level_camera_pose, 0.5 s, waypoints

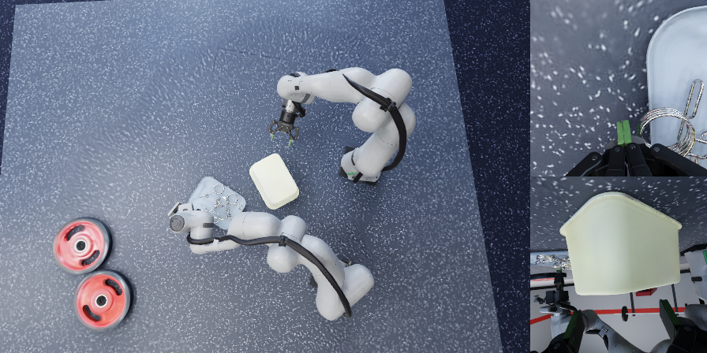R 73 1280 350, -27 45 -85, 96 1 -29, 87. L -360 1412 -44, 0 100 -1, 54 1 84, 1. Camera 1445, 0 99 14, 100 0 0
R518820337473545415596501471087 L410853239500600499554501584001

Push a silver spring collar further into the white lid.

R518820337473545415596502470087 L413853243500600499554500584000
